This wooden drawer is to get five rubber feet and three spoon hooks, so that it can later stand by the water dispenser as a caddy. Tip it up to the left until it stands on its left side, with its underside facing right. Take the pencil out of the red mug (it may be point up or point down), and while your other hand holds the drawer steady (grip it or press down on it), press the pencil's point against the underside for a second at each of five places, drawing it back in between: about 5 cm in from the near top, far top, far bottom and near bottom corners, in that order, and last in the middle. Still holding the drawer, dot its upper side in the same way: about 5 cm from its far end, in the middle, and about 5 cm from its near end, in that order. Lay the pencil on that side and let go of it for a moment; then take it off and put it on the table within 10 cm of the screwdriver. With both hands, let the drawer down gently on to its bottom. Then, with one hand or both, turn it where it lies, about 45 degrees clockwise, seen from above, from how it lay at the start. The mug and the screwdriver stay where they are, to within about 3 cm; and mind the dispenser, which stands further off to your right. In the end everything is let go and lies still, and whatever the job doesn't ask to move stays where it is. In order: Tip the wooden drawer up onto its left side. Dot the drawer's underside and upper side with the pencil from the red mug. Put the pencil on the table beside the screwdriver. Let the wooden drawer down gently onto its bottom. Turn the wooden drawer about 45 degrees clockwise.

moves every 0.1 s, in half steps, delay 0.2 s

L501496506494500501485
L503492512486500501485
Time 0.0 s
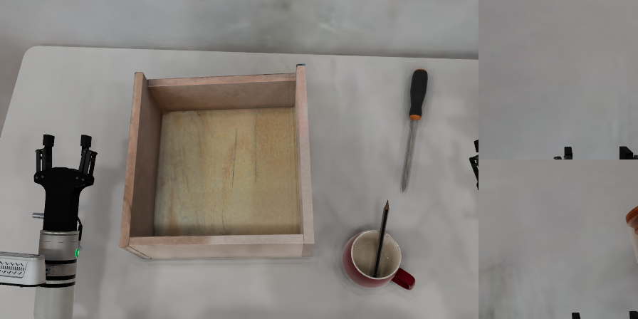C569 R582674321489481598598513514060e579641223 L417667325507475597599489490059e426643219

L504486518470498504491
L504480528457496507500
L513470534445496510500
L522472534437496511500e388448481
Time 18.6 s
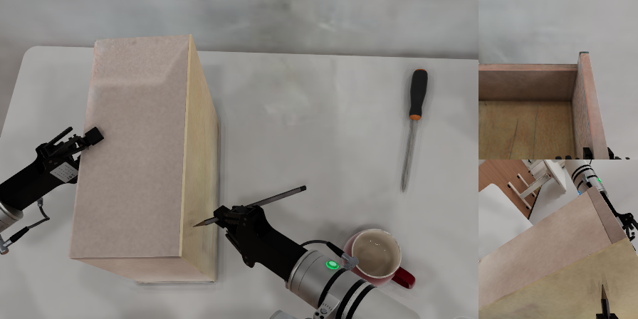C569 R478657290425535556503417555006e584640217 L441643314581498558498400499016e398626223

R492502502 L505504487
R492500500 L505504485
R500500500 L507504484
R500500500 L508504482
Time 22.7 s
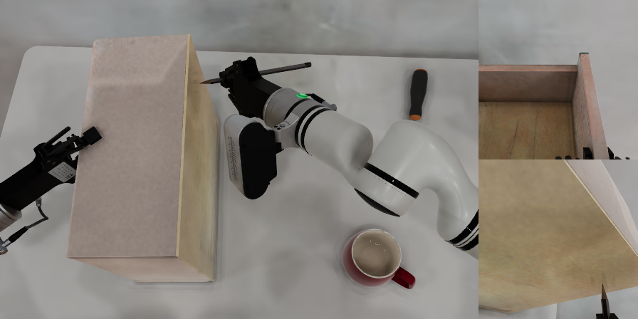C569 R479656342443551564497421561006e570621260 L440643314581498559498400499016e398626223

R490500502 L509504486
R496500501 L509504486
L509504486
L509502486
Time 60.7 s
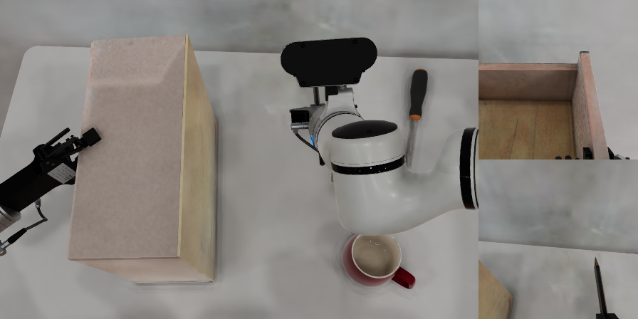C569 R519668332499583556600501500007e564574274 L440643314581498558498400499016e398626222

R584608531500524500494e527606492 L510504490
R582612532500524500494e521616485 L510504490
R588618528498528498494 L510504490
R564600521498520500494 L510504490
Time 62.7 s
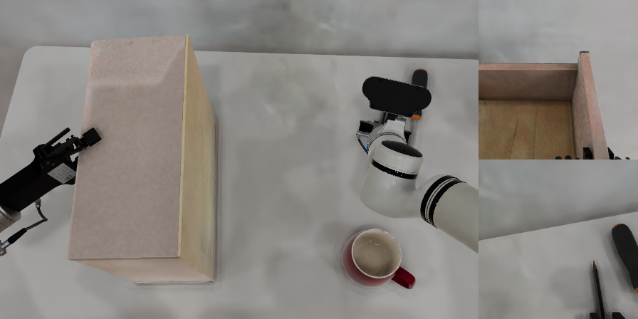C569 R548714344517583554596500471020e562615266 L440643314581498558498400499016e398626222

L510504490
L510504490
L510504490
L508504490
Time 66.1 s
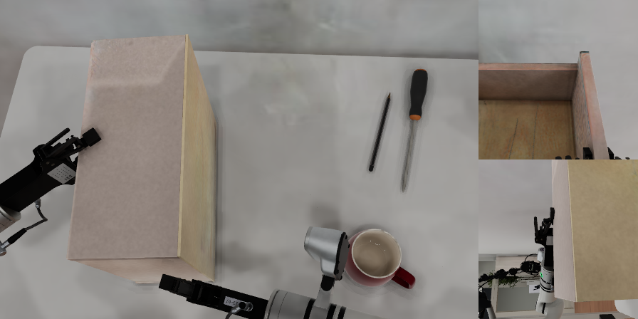C569 R457651268405518527518598499000e589635231 L440643314581498558498400499016e398626222

R487498517 L508504490
R489498515 L508504490
R492498512 L510504490
R493498508 L510504490
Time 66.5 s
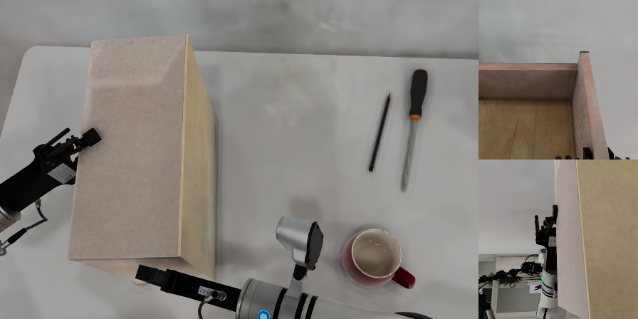C569 R453651271405517527518598500000e583636234 L440643314581498558498400499016e398626222

R497498505 L510504490
R499498504 L510504490
R501498504 L510504490
R501498504 L510504490
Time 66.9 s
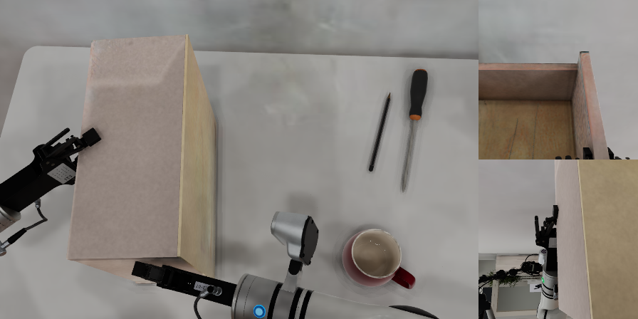C569 R452651271405517526518598499000e582636236 L440643314581498558498400499016e398626222

R501498504 L510504490
R501498504 L510504490
R501498504 L510504490
R501498504 L510504490
R501498506 L503500497498502500490
R501498506 L498498502500498500490
R508496507 L507494503501498504490
R516494509 L516492501499500506490
R532490507 L533486499501500512490
R544488507 L545482499501500516490
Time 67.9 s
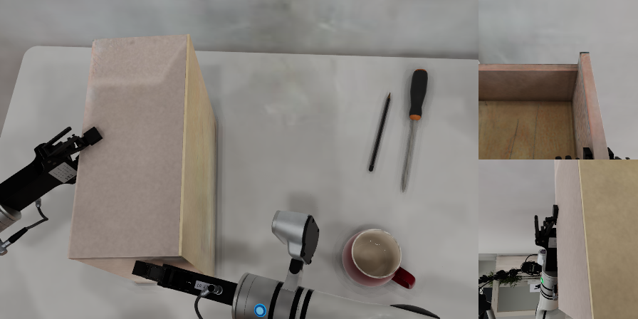C569 R453650272405517526518598499000e584635236 L442642314581501559501400500016e397626219

R554490505 L557480498500500520490
R559490506 L563480499501500522490
R560486504 L565474496501502524490
R560480504 L565468496501502524490
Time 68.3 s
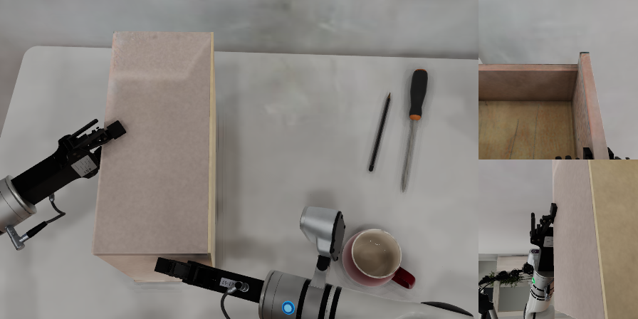C569 R463648272405517526518598499000e593630237 L452639315579513559515401501016e395623214

R554470503502500498500 L561456497502502520490
R548464504503500493500 L555448499506502517490
R535470511502502491500 L542452503506502517490
R521478514502502491500 L530460506506502517490
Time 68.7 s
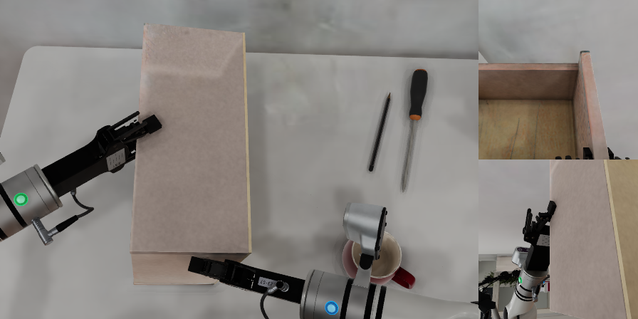C569 R473643272405519526520598499000e601622237 L464633314577526559530405503016e390616214

R497492517502502491500 L507476513505502515490e485468526
R480498523503502493500 L490482519507504513490e494482522
R461500527501500496500 L471488525504502509490
R449498527501500496500 L461490527502500508490
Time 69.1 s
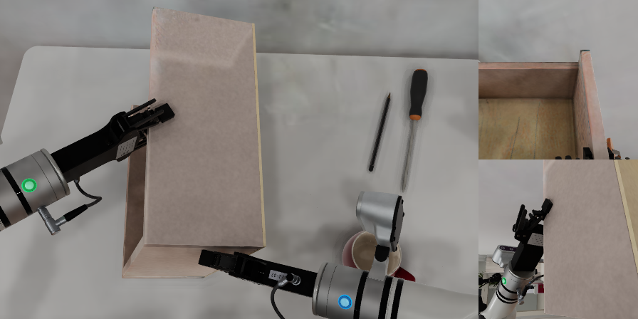C569 R474642274407525527526597499000e601620240 L465630316574534558541409501016e385608218

R443498529 L453490528503500505490
R438498527504500499500 L451490527503502505490
R442504527 L452496526
R446510524502502500500 L456502524503500503490
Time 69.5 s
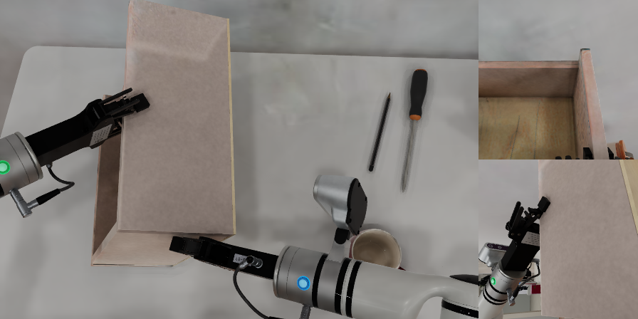C569 R463644279408528526529596499000e591624246 L455631321572539557547412501016e385606221

R461510519 L471502518
R472504514 L483496514
R486498511 L496488509
R495494507 L504484507
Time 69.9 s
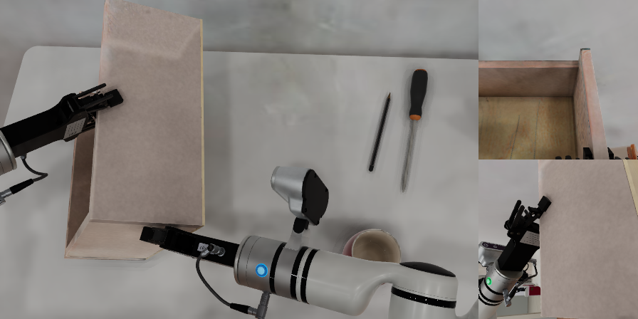C569 R454647282408529527530595498000e583628249 L447635324571541557550413501016e385606223

R499492504 L509482504
R499492504 L509482504
R499492504 L509482504
R499492504 L509482504
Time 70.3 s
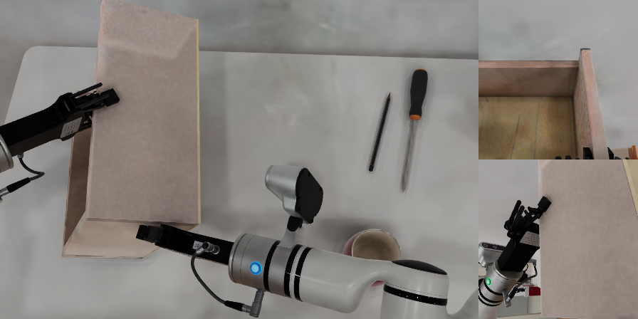C569 R454647282408529527530595498000e581628249 L446635324571541557550413501016e385607224

R499492504 L509482504
R499492504 L509482504
R499504504 L507486505
R497518505 L505492505502504498490
R497520505 L505498505
R497520507 L506500507502504498490
R499516506 L506496507
R501512506 L505496505
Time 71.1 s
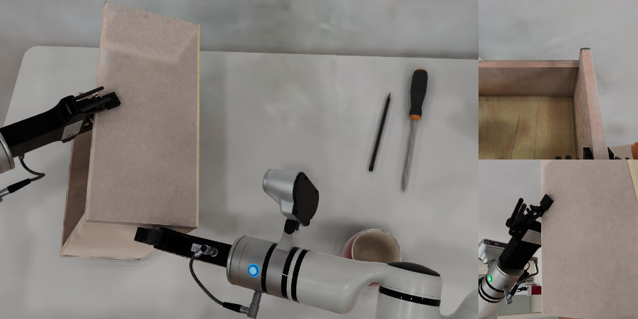C569 R452650282408528527529596499000e581629248 L446638324572542555551414501016e386607225

R509514504501500496500 L511498504500500500490
R515512505501500494500 L515500503499498504490
R532516505500502492500 L533504503501498512490
R542518505500502490500 L550508504502500518490
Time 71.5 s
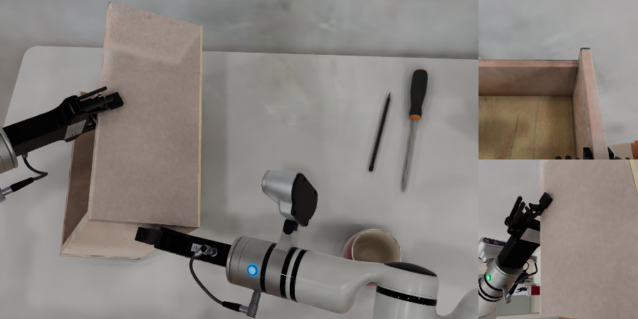C569 R453651282408529527529596499000e582628248 L448638324571543555551414501016e386606226

R552522505500500490500 L564514505503502524490
R558522504502500489500 L570516503502500528490
R559524506501500487500 L568520504504502530490
R556524504501500487500 L566522504507504531490
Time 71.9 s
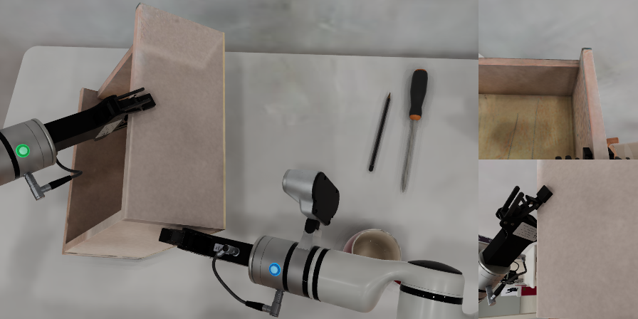C569 R462655282410535527536593499000e588624248 L460642324564554555563422504017e385600232

R556528504502500489500 L566526504505504532490
R554528505502502489500 L566528504505504532490
R554530505501502487500 L566534504504504530490
R552532503501500487500 L566536504504506530490
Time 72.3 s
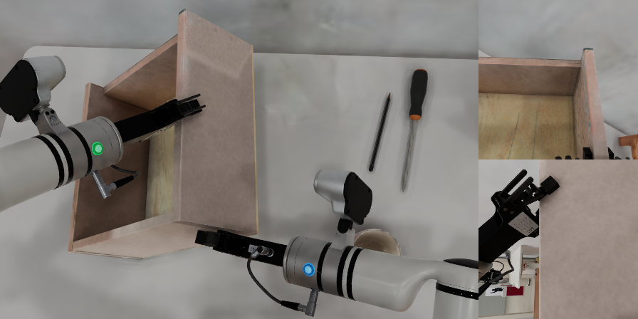C569 R473661282413542527543590499000e596618248 L474648324551566555577437504016e391594246

R550534504502500489500 L566540504504504528490
R548536504502500489500 L564544505504502528490
R548540504499500488500 L562548503502502526490
R546542505499500488500 L560548504502502526490
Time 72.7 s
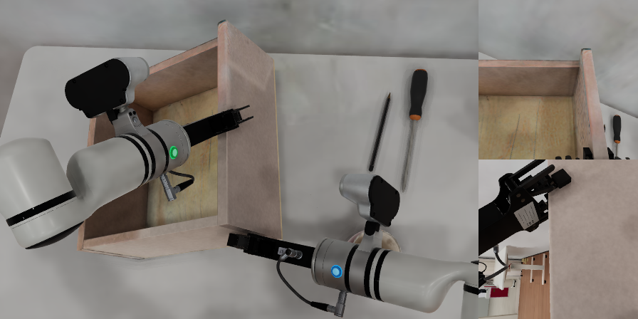C569 R484669283418550527552586499000e602613247 L488658325536576555590456502016e408598262

R542544503502500489500 L556552504502502526490
R540544504504500489500 L554554503502502526490
R538544504504500489500 L550556504502502526490
R535544503502500489500 L548556504502500526490
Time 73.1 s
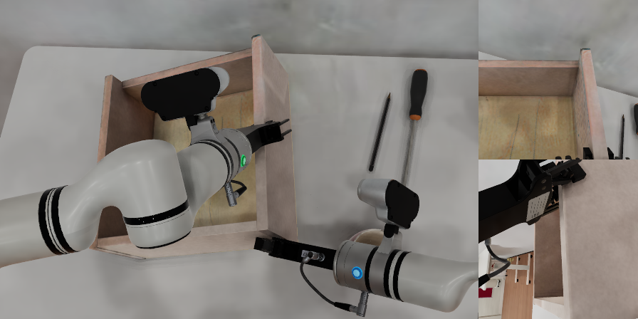C569 R492677283421555527558582500000e604611246 L497668325523581554596472502016e426601271

R531540504502500491500 L540552504503500524490
R525536503502500491500 L533546503502502520490
R519530502503500493500 L527536502501502516490
R515524503501500494500 L521530504503502512490
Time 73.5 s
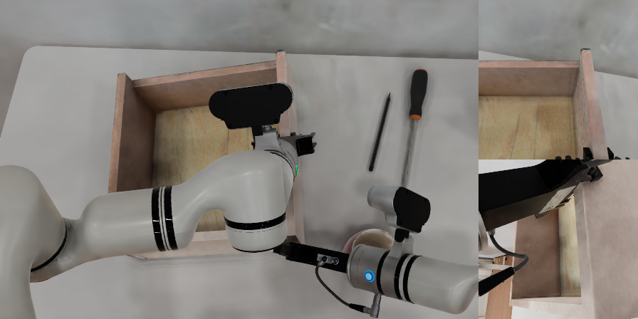C569 R498686283425561528563577501000e604611245 L504679325508584554599489502016e444603273

R509516502 L517518503502502508490
R505510503 L513510503
R503504503 L509504504
L507500505
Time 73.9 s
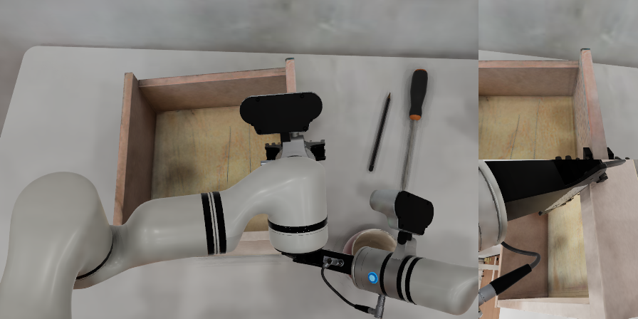C569 R500690283427563528565576500000e604612245 L507684325503584554600496502016e453605272

L505498503
L505498503
L505498505
L505498505
L505498505
L505498505
R503504503 L507504505503500503490
R505508503503500503500 L509510504
R505510503501500506500 L507510503501500504490
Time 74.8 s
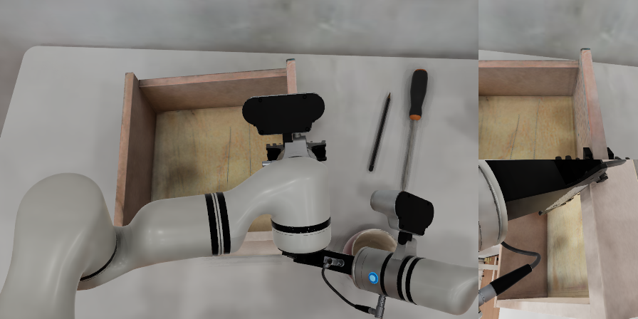C569 R500691283427563528565576500000e604612245 L507684325502584554600497502016e454605271

R505508503 L505510503501502504490
R503506503501500504500 L505506503501500504490
R503506503 L503506503e516490501
R503504503 L501502504
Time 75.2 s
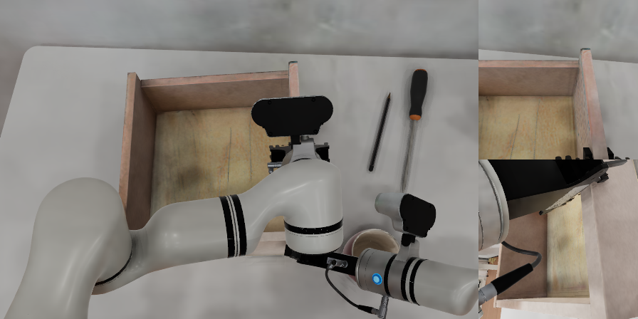C569 R501692283425560528563578501000e604612244 L508686325500584554600499502016e457605271

R503502503 L501502504
R510496500 L501502504502500502527
R516492497 L501502504502500502527
R532480489 L501492504502502500521
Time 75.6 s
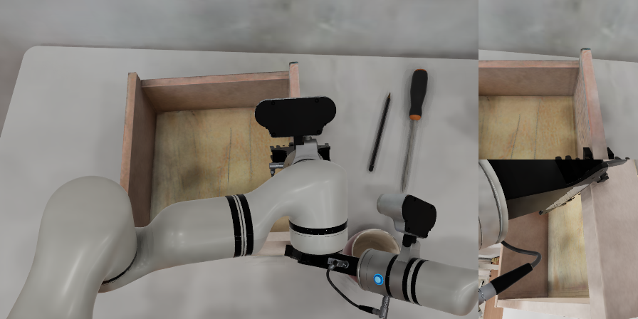C569 R501692283425559528562578501000e605611244 L508687325498584554600500502021e459604271

R545470480 L500480508
R553464480 L498462509e498468511
R555464482499500496500 L500446508e499458515
R550460516503502483540 L479438509498500500500
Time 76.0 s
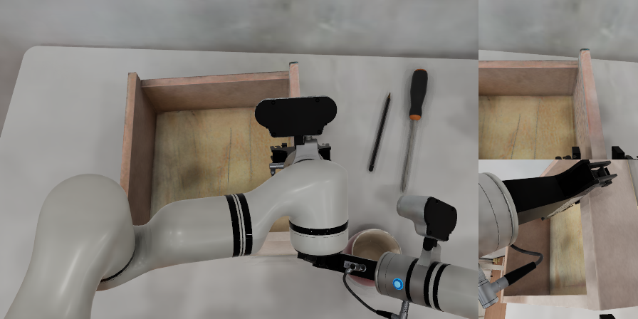C569 R508686280424559528562579502000e610604242 L508684324499585553600500502041e457601272

R544458544504502472540 L457442507490500500500
R524460573507502468532 L413460504486500501500
R511472590506502462512 L383478498485498499500
R500470594508500461500 L358494485492496502500
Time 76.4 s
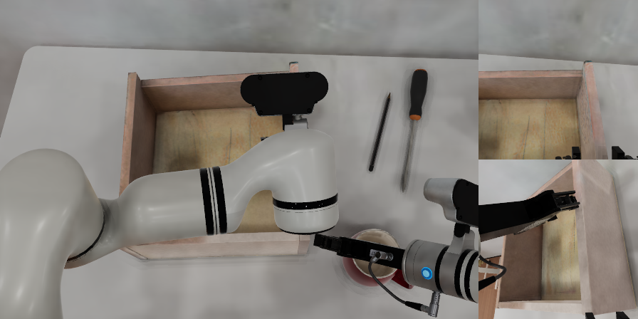C569 R517679288436570532574567501039e610591247 L501673323500588547600500499041e447594274

R500470596508500461500e425440577 L352498476
R500470594508502461500e420452564 L346504469
R496472589506504462500 L345502472e356500441
R488482588506502462500 L347506473e365496424
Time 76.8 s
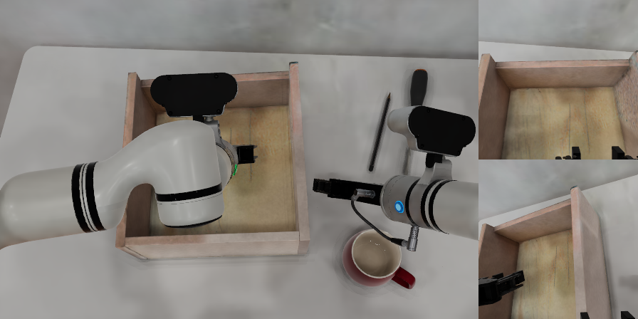C569 R518673308458583537590544502041e595579262 L472673317500590543600500500041e422592271

R482490588506502462500 L349510473
R471510565505502464500e388520538 L374518484
R461524549504502471500e391540527 L395526496
R460540533502500473500 L439540501
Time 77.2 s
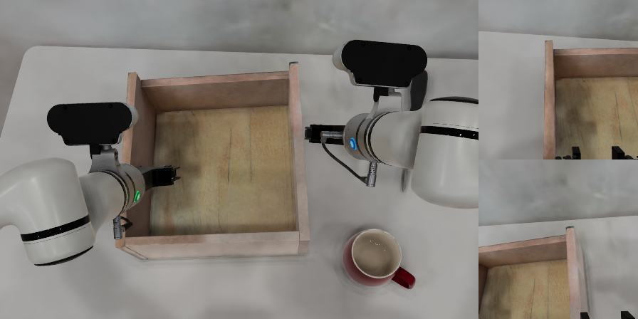C569 R516670327483589542598518501041e574575272 L444675311499590543600501500041e399591258

R458542532503500475500 L464552504
R468550515501500484500 L491550504
R482556502500500492500 L498544502
R498552498e480550494 L500530502
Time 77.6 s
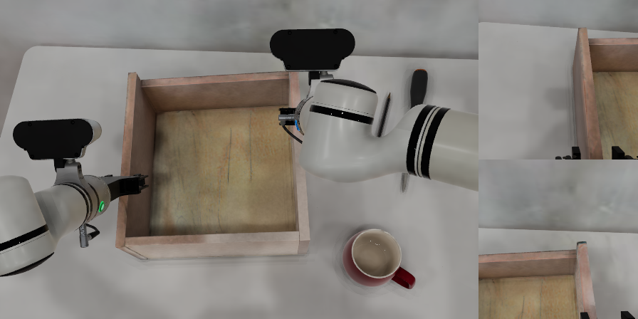C569 R508678334498590544600502500041e555584275 L436684311499590543600501502041e393593250

R499546496e492548493 L500520502
R505536495 L499510504
R501524496 L499504504
R500512498500498498460 L499502504500500500460
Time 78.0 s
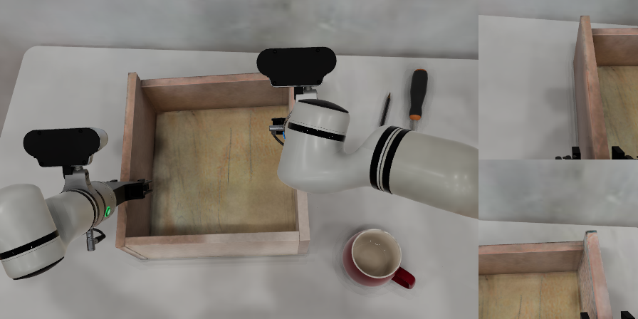C569 R508687334499590544600501500041e550591274 L436688311499590543600501501041e393596250

R503506497500498498460 L499502504500500500460
R504502499500500498473 L499500506502500500473
R506502501500500498485 L497498507502500502486
R506502501500502498485 L497498505502500502486
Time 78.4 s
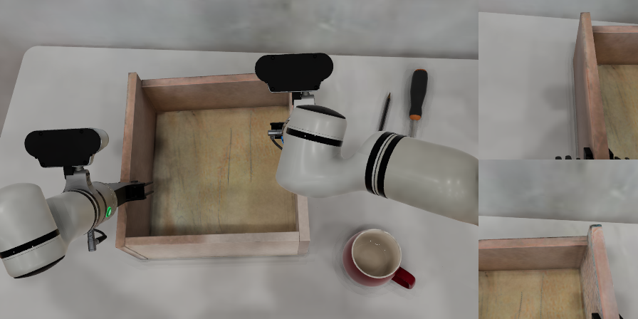C569 R507688334499590544600501502016e550592273 L436688310499591542600500501015e393596250

R506502501500502500485 L497498505502500502486
R506500501 L497498505
R506502501 L497498505
R506502501 L497498505
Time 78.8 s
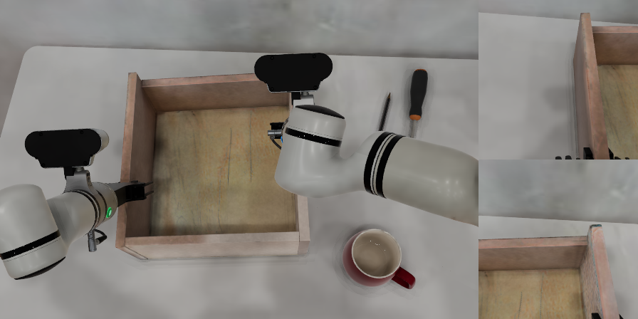C569 R507688334499590544600501501016e550592274 L436688310499590543600500502015e393596250

R506502501 L497498505
R506500501 L497498505
R506500501 L497498505
R506502501 L497498505
R506502501 L497498505
R506496501 L497494505
R506490501 L497488505
R506482501 L497480505
R503476503 L495474507
R503476505502502500490 L493478514502502500490
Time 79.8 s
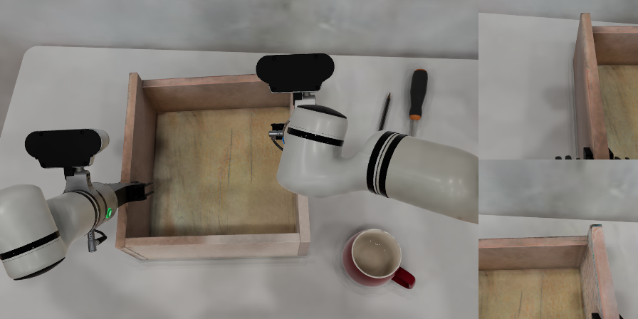C569 R507688333499590543600501501016e550592274 L437687310499591542600500501015e393596250

R505482503502506500490 L492482518502504500490
R507486494502512498490 L491488524502510502490
R510488488503518497490 L489490533502516502490
R509490476504524499490e491506498 L488494541502524500490
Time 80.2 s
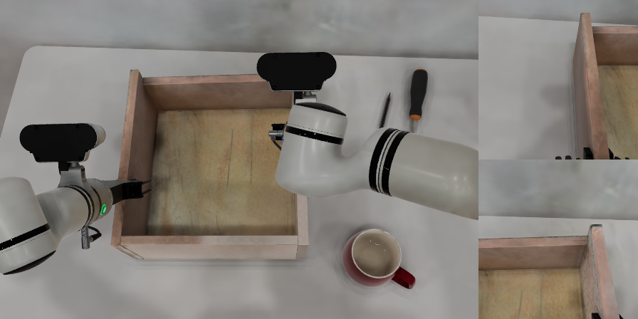C569 R508686331501591542600501495016e550590274 L436685312502591542600500496015e392592250

R508492470503526497490e487508497 L487496546502528500490
R504492469503528497490 L490494547502528500490
R503490467503530497490 L492494549502528500490
R502490469503530497490 L497492552502528500490
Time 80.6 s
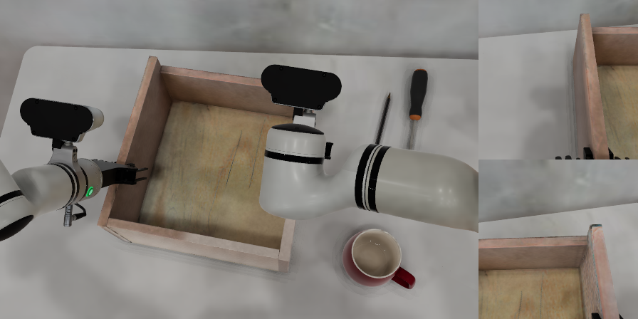C569 R509686323510591541597501474016e547591273 L435685319510591541597500474015e392589251

R499490467503530497490 L499494551502528498490
R499492465503530495490 L505496550502530498490
R497492466503530495490 L508496549500528498490
R495492466503530495490 L512496547500528498490
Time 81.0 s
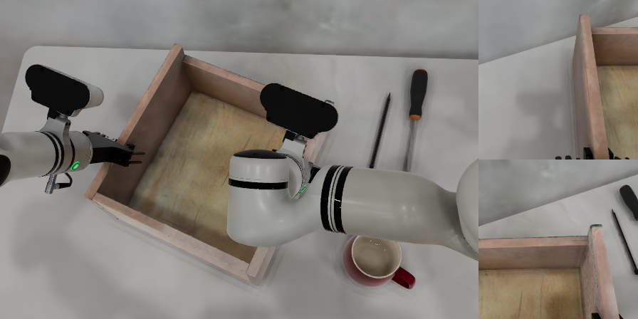C569 R508686313520591537586501449016e538592271 L435685330521590537586501448015e397591255

R495492468501530496490 L514496544500526498490
R497492474501526496490 L514496538500522498490
R498492480503522495490 L515494534502518498490
R502492489503514495490 L511494524502510498490
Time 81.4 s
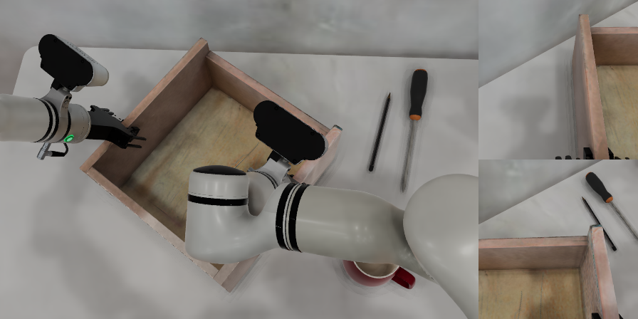C569 R505686307527591532575501434016e531593268 L437685337528591532575500433015e402595260

R505492495503508495490 L508494519502506498490
R506496501e489490496 L505498513
R507500505e491490498 L502502510
R506502507 L500502508
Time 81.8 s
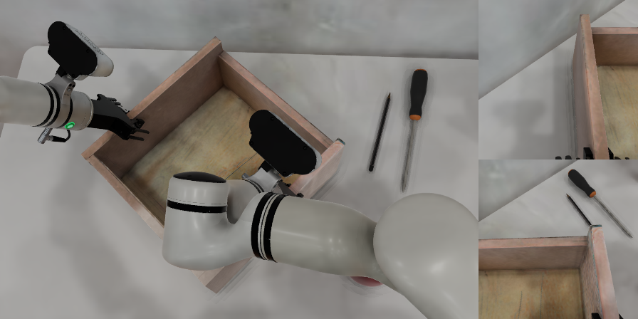C569 R505686304530590530570500429016e527594265 L438685339531591529570500428015e408597264

R506504507 L500504510
R506504507 L500504508
R508502507 L502502508
R506498507 L500496510
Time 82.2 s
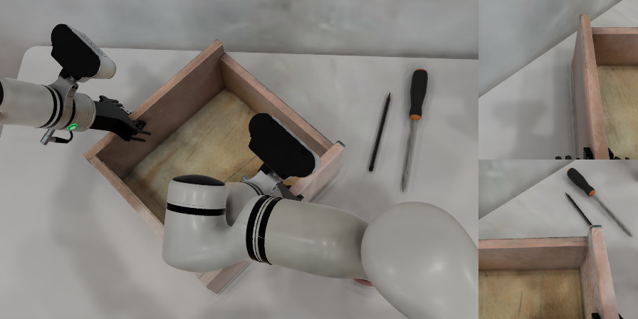C569 R504688304531590530570500429016e526593265 L438687339531591529570500428015e408598264

R506498507 L500496510
R506496507 L500494510
R508496509 L502492510
R508496509 L502492510
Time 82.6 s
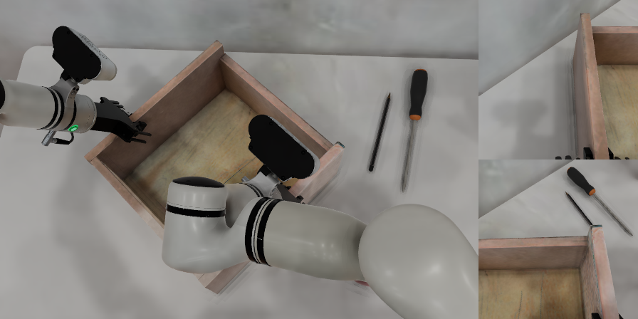C569 R504688304531590530570500429016e526594264 L438688339531591529570500428015e409598264

R508496509 L502492510
R508496509 L502492510
R508496509 L502494508
R508496509502500498526 L502494508502498500528
R506496507502500498526 L499496506502498500528
R503498503500500500521 L500500498500500500521
R496500499500498502505 L501510485
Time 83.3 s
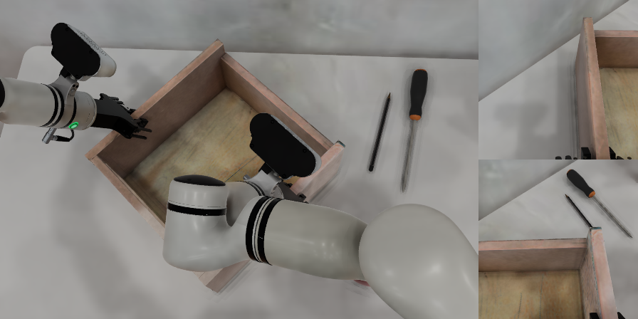C569 R506687305532590531570500428036e526594264 L438686342530589533571501430038e409598264

L497508488
L499506494
L499504496
R500490500 L500492498
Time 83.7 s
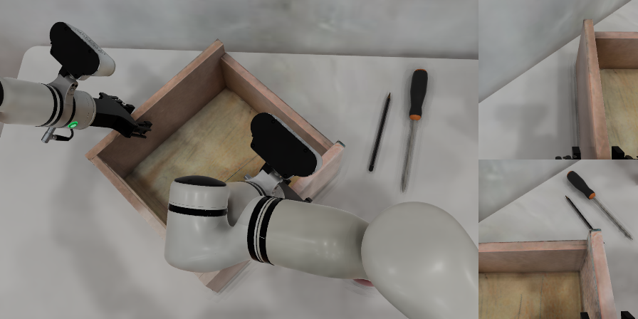C569 R505687305531590531570500429041e526593265 L438687341531590531571500429041e408598264

R500478500 L500480498
R500454502 L498452502
R498434502 L499432506
R499426513 L499422516
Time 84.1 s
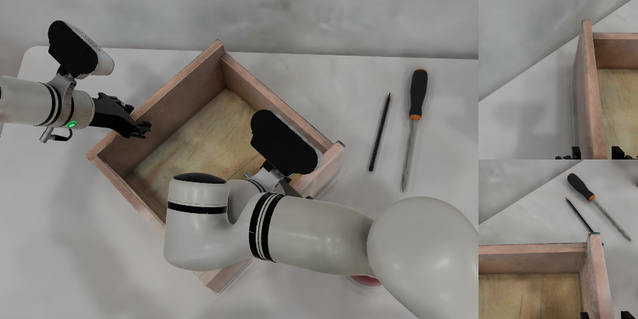C569 R506681305531590531570500429041e527589266 L439681340531590530571500430041e407594264

R500426518 L500424520
R499444515 L502444518
R500464510 L501462514
R499484504 L499482506
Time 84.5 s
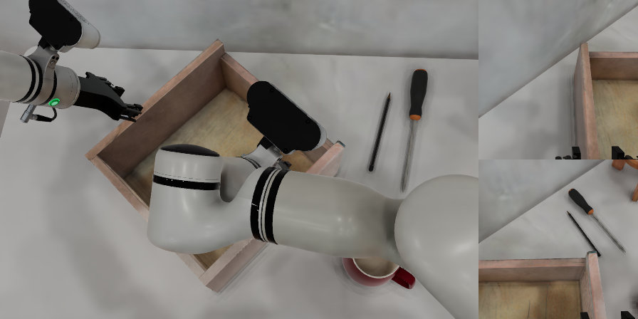C569 R506669307531590531570500429041e528583267 L438669343531590531571500429041e407589265

R500494502e495488497 L501490504
Re495490497 L500496502
hold
hold
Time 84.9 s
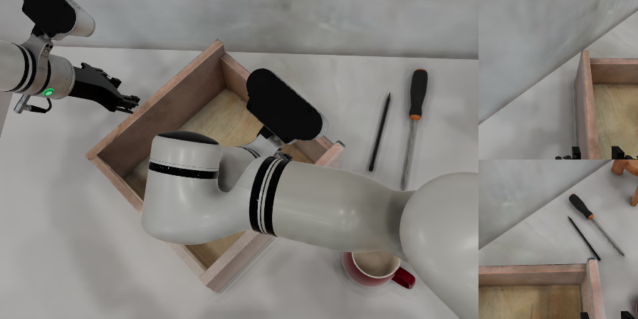C569 R506667308531590531570500429041e528581267 L438667343530590531571500429041e407587265

L502498502
hold
hold
hold
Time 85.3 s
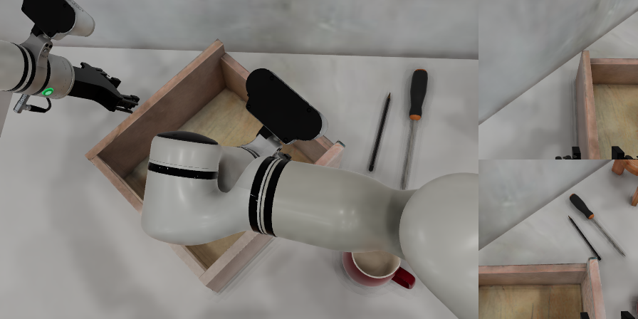C569 R506667308531590531570500429041e528580267 L438667343530590531571500429041e407587265

hold
hold
hold
hold
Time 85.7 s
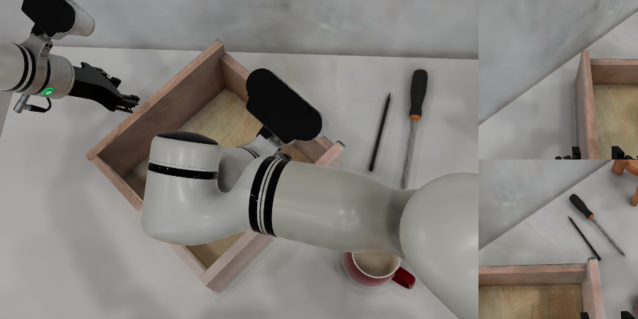C569 R506667308531590531570500429041e528580267 L438667343531590531571500429041e407587265

hold
hold
hold
hold
